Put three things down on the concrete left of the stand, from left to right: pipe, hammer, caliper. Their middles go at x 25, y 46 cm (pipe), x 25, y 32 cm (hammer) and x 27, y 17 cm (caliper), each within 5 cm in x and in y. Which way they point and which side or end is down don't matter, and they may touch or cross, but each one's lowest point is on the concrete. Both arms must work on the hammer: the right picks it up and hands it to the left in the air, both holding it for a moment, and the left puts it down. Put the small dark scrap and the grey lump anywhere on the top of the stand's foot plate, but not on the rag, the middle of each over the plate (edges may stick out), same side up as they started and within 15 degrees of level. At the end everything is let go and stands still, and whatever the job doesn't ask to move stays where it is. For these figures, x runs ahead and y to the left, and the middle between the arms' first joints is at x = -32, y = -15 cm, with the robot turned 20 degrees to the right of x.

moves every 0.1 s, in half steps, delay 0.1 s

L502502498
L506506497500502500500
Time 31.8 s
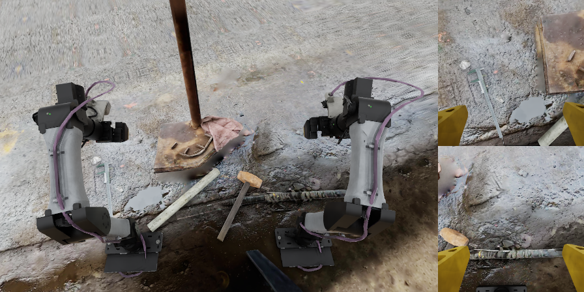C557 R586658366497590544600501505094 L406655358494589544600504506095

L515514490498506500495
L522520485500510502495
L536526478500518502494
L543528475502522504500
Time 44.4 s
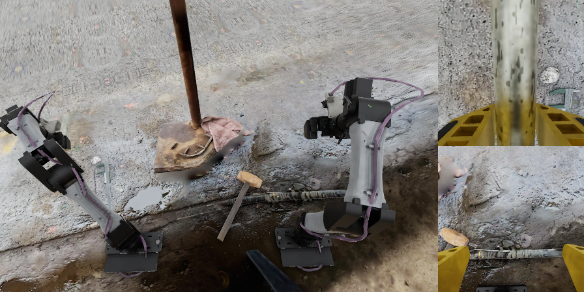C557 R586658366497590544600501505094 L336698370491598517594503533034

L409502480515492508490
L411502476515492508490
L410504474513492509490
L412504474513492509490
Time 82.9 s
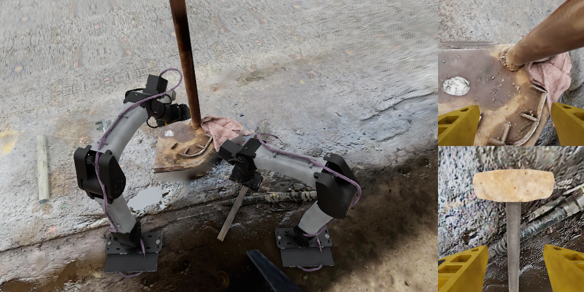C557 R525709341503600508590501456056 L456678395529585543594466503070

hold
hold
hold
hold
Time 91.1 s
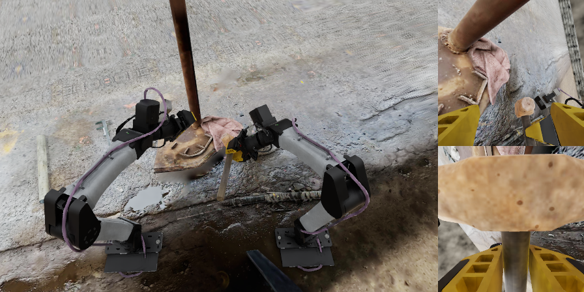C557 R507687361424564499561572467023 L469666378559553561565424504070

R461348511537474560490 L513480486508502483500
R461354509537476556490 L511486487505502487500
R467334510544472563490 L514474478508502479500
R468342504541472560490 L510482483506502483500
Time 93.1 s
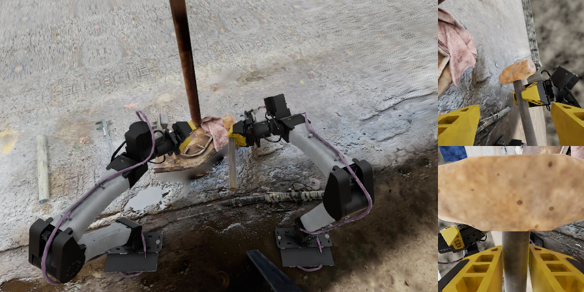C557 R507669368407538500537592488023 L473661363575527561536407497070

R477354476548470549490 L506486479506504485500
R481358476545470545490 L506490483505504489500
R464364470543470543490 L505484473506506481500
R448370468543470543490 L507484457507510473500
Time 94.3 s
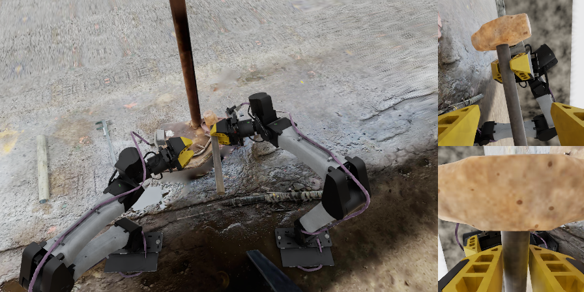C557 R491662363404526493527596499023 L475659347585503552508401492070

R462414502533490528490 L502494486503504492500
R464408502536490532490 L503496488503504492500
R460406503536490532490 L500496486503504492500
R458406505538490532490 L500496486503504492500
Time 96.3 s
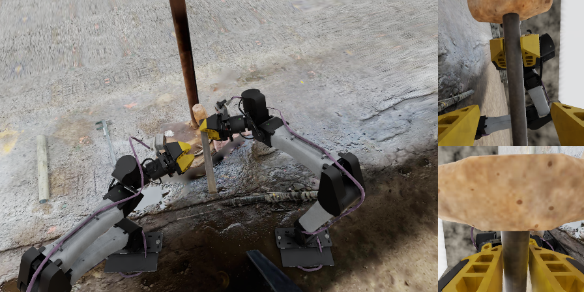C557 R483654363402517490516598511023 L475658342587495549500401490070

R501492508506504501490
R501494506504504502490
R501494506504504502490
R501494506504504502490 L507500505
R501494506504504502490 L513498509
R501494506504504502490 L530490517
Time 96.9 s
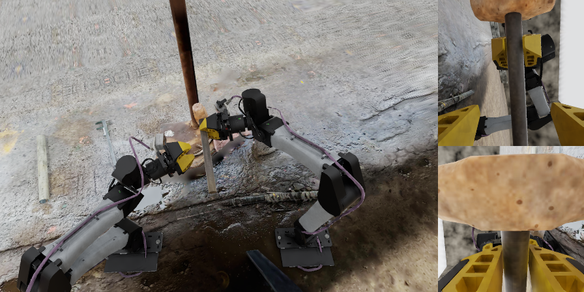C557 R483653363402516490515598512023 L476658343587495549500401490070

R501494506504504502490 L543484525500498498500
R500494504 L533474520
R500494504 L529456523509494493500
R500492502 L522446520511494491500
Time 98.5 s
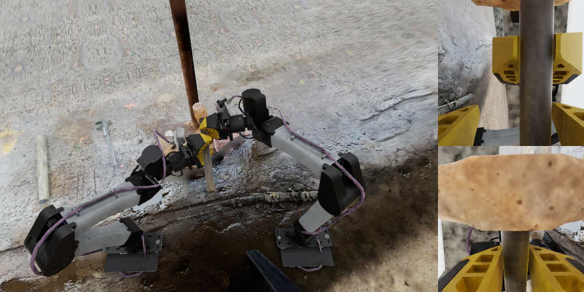C557 R483654364402517492516598512023 L490659350586500550502400495062

R500492500 L502466504507500495460
R500492498 L502486504502500500469
R500492498 L502492504502500502477
R500492498 L500494504500500502478
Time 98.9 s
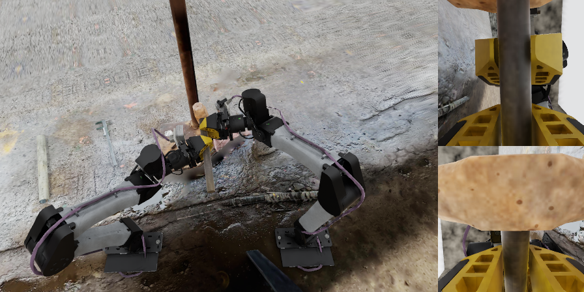C557 R483654364402517493516598513023 L491656350586496550500400492023

R500494498 L500494504500500500478
R498496498
hold
hold
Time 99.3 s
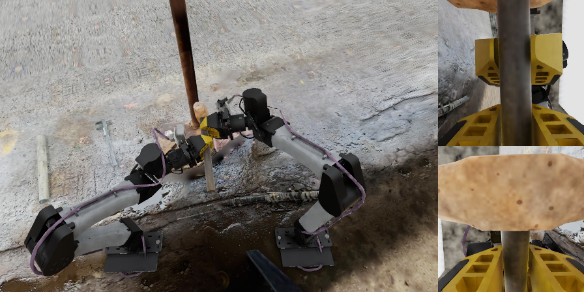C557 R483653364402516493515598513023 L491655350587496550500400492023

hold
R498498498
R498498498
R496498498
R496498498
R498498498
R498498498502498502540
R498498498502498502540
R498500498502498502540
R498510500500498498514 L495478494507500493490
R498512500500498498508 L495476494507500493490
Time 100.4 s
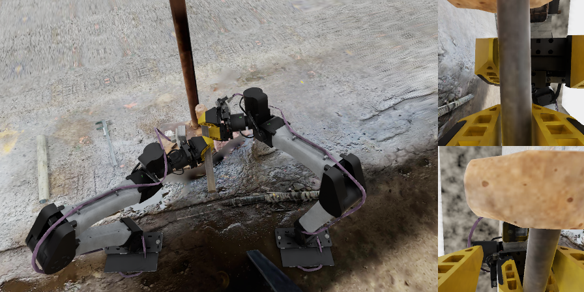C557 R483651364401514493513598515070 L491658351587501550504400496023

R498514502 L495472494509500493490
R498514502 L495470494509500493490
R498514502 L495470494509500493490
R498514502 L495472494509500493490
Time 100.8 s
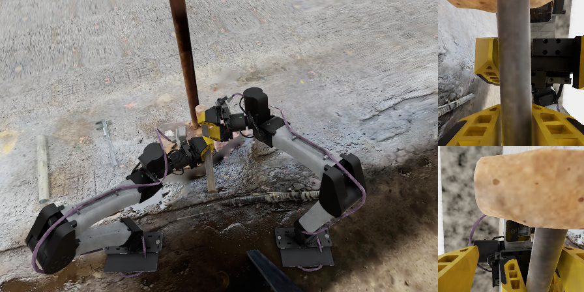C557 R483651364401514493513598515075 L491659351587502550504400496023

R504512504 L493472493509500493490
R511512505 L491474493509500493490
R521512506495502494500 L479480490509500495490
R531514508493504495500 L468486488508500497490
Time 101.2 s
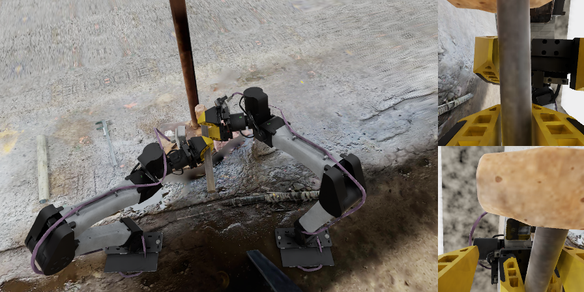C557 R483650363401513491511598518075 L491658350587500550503400496023

R546514511491506493500 L448494488506498501490
R559518521491510491500 L433502496505494507490
R570526530493514489500 L416516508500490514490
R566554533486512481500 L415514510502492518490
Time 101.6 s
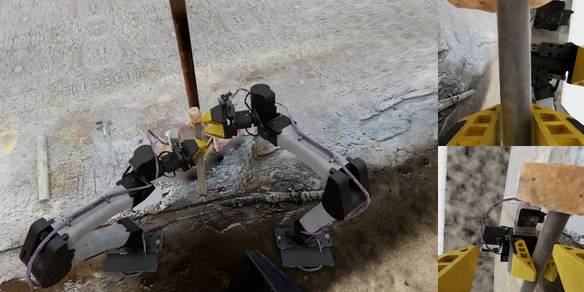C557 R488642362401508488505596527075 L484661349587506550506400501023

R554602536471512471500 L420480503516498514490
R549634545460512464500 L427442494532506512490
R535640540451514463500 L462410486549514504490
R534638536453512463500 L466402488553520508490
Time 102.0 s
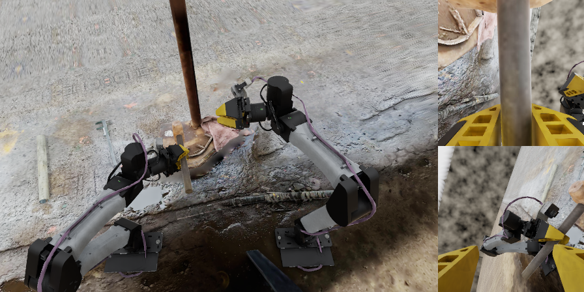C557 R497636363401506490502591541075 L467676352578530555518405527023

R534640536455512463500 L463402494554522512490
R530636537452514465495 L475394493555524508490
R533644541451514463495 L466394502558518511490
R522644534446514466500 L490386499561522509490
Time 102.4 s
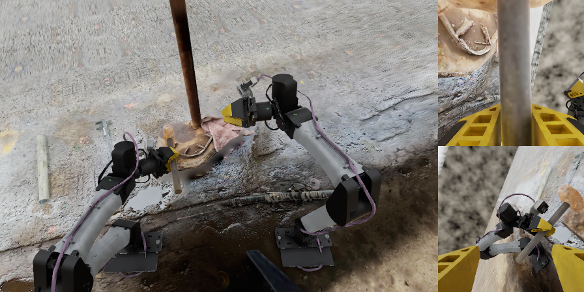C557 R501638365401510491504588546072 L459680352576537554523408532023

R528646537448514464500 L484392498558526511490
R524640533446514466500 L494390501557526510490
R532642537448514466500 L480400504554524512490
R526638531446514466500 L493404505551524510490
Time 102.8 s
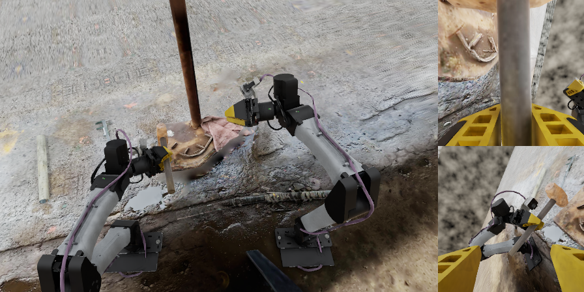C557 R504640367401513492507587549071 L453679352574540554527409530023

R534642530448514466500 L483416506548526513490
R538644530448512466500 L475424507544526515490
R535640526446512466500 L485420506544526513490
R539642526446512466500 L481424506544526515490
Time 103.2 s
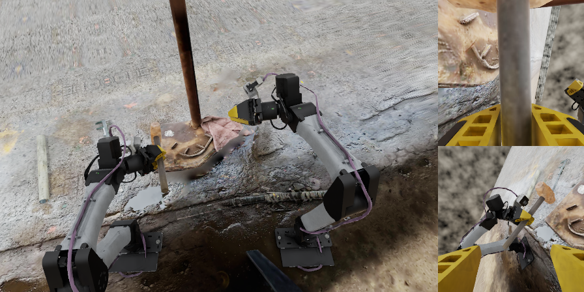C557 R507643370401516494511584553071 L446679353571545555532411532023

R543644521448512466500 L480428504542528515490
R536638518446512468500 L492426503541530509490
R540640518446512468500 L483432508540528512490
R544642517448510466495 L481438506538528512490
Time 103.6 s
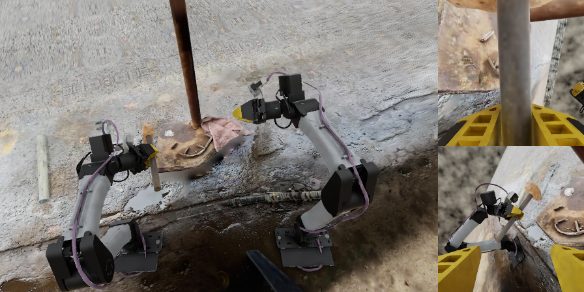C557 R511646373402520496514581556071 L440680354567551554540414532023

R542636515446512468495 L491434505537528508490
R546638515446512466500 L483438508537528508490
R551644510446512466500 L477442509533528510490
R545638507444512468500 L485440510533526506490
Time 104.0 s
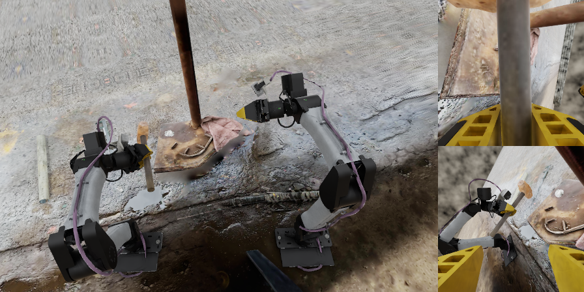C557 R514648376403523498517578560066 L433682355563557552547418532023

R551642508444512466500 L477446513531524507490
R555644508446512464500 L471454511529524509490
R549638504446512466500 L481450510527524505490
R555642504446512466500 L469458514525520507490
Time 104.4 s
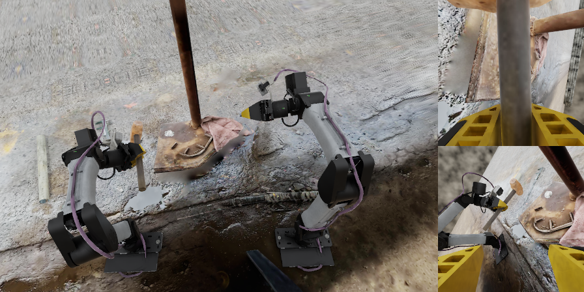C557 R519652380404527501521574564066 L425684357559563551554422532023

R561646501446510466500 L463462514523518509490
R554638498444510468500 L479456512523520503490
R560642497444510466500 L468462516521518506490
R564642493446510466494 L464466516519516508490
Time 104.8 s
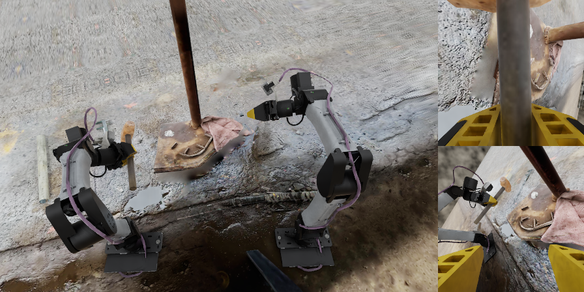C557 R524656384405531505526569568066 L416686358553569549562429533023

R555632488444510470494 L479460512520516502490
R561638489444510468500 L470468516519514504490
R565642487444508468500 L464470516515514506490
R556634483440508473500 L478464519516516500490
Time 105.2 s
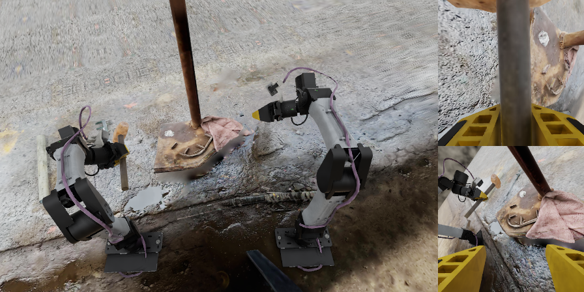C557 R530660388407536509531562572060 L408689359546575547569436534023

R564638483440508473500 L466470520517512504490
R566638478442508472500 L462474520515512504490
R557628473441508475500 L478468519516512500490
R561634473443508474500 L468472522514512502490
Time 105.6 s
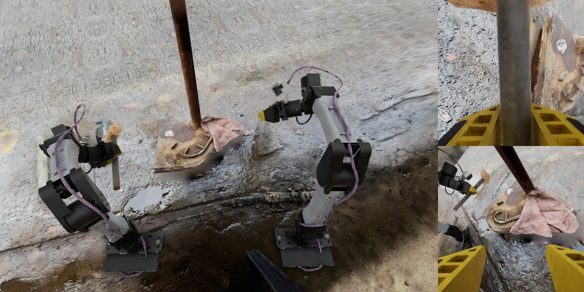C557 R537664392410541514537555575060 L399692361539580544575444536023

R565636472443508474495 L462476522513510507490
R555628470439508477495 L476468523514512500490
R561634471441508477500 L465474524513510505490
R563636469441506477500 L457478525513510507490
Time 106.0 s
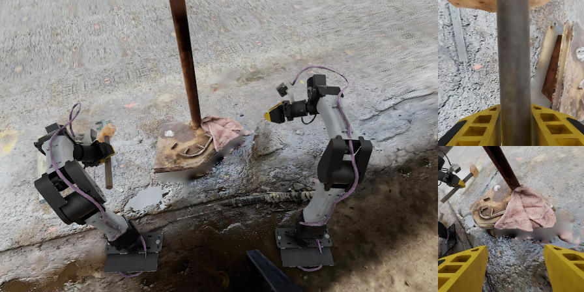C557 R543669396413546518541547578056 L390695362532585542579451538023

R554628462439506481500 L470474524514510502490
R560632463439508481500 L461478525513508507490
R564634460441508481500 L455480527511508509490
R553628456438508485500 L469474526515510504490
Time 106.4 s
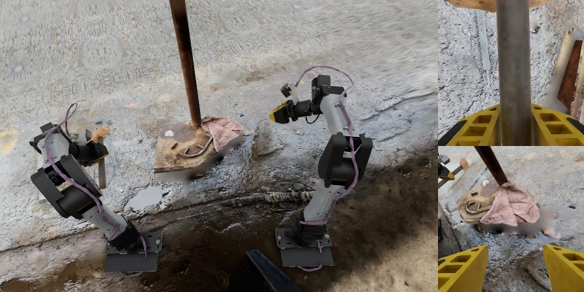C557 R549672400416550522545539580056 L382698363525589539582459540023

R558632459440508483500 L457478529513508509490
R560636461444506482495 L449482528511508511490
R550626458442506487495 L465476528513508507490
R558632459442508487500 L455480531513506511490
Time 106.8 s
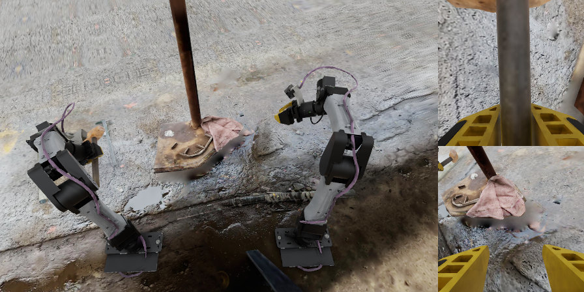C557 R556677403420554526548532582053 L374701365518592536585467541023

R560634459444508486500 L447484530512506513490
R549628454442508489500 L461476529511508509490
R555632455442508489500 L447480532512506513490
R557634457444508488500 L439482531510506517490
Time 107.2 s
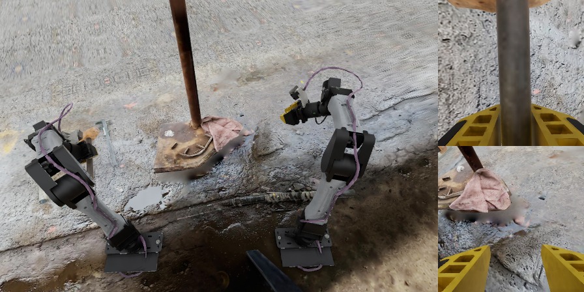C557 R563680407424557530551524583051 L366704367511594533587475543023

R547630450443508490500 L455476529511506511490
R553636450443508490500 L443482533510504515490
R536626442439508495500 L463474526513506511490
R544636447441508493500 L449476530512506515490
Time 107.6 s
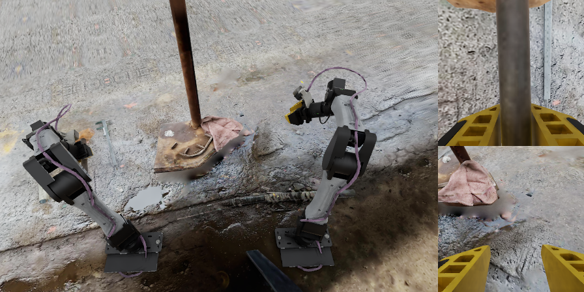C557 R569683410427559535553516584051 L358708368503595530588483544023

R536630442437508497500 L463470528513506511490
R546636444441508495500 L445476532510504515490
R535628440437508497494 L457470531511504511490
R544634443441510497494 L443476533510504515490
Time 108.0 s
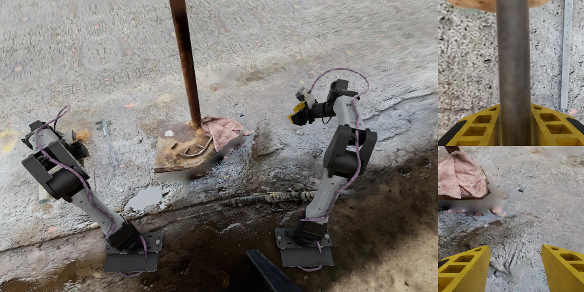C557 R573686413430561538554509584050 L352710369498596528589490544023

R533628438437510499500 L457470529514504513490
R524626433436510501500 L469466526513504509490
R516622426432508504500 L480460522515504506490
R526630433436508501500 L463466528513504511490
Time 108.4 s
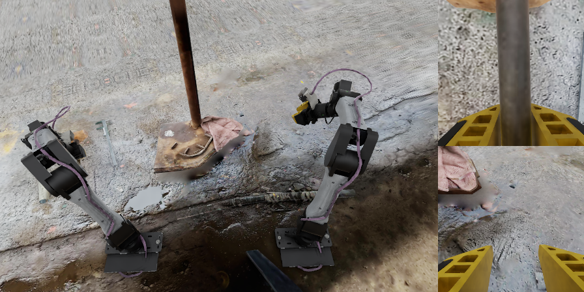C557 R577688415433562541554504584046 L347713370493596526589495544023

R526630433436510503500 L465466528513504511490
R524630429434510506500 L467464528513504509490
R513624424430510506500 L477460525515504506490
R507622421430510508500 L485454524515504504490
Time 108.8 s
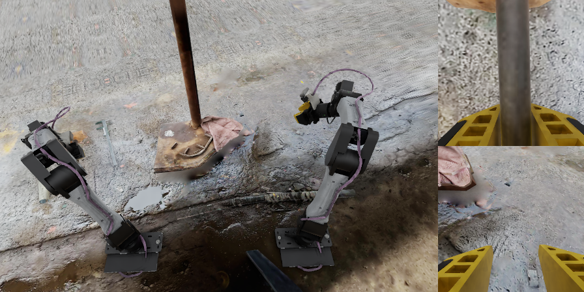C557 R580689416434563542554500584046 L345714371491596525590497544023

R505622421428510508500 L487454524517504504490
R503622419429510510500 L487454526517504504490
R520626429436510505500 L473470527513502509490
R533616440448508502500 L461492527509500511490
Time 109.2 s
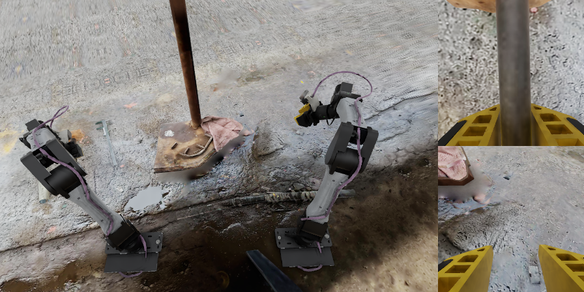C557 R582695416436566539556505583046 L343712372489596527590499544023

R542588459466504498500 L460520523505500509490
R543564471481502494500 L464546518501500508490
R540552479487498493500 L475560513
R532548482489498495500 L483556510
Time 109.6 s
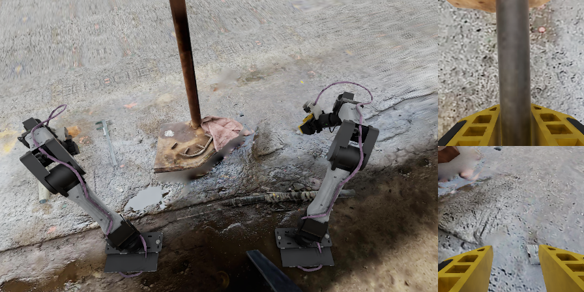C557 R590707415440571538559507580046 L338714375485595529590501543023

R522544479486498498500 L487538510
R515538476486498500500 L489530509503500506490
R511532475484498502500 L493528507503500506490
R509530475484498502500 L496534504
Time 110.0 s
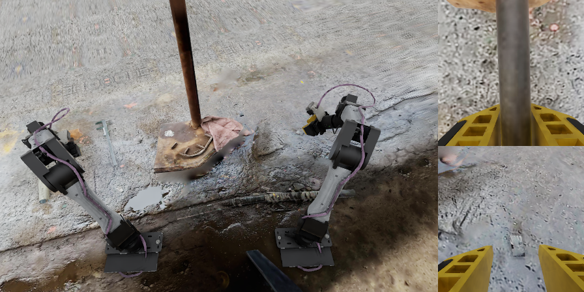C557 R596711417444572541559500581046 L336719376484594529590502543023

R507530473482498504500 L500538502
R503530471480498504500 L506542499
R501530470480500504500 L506542497
R501530470480500504500 L508538497
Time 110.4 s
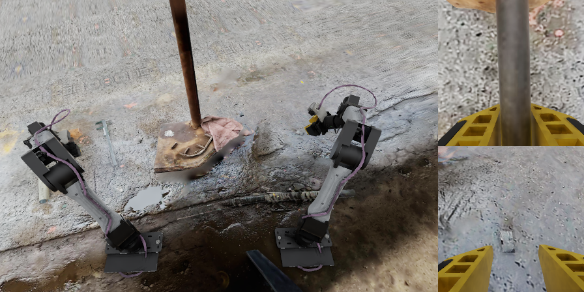C557 R599713419446572543558495581046 L335721377483594530590502543023

R500530468481500506500 L506534497
R496530464477500509500 L506528499
R492528463475500509500 L506524499
R487524461475500509500 L506522497
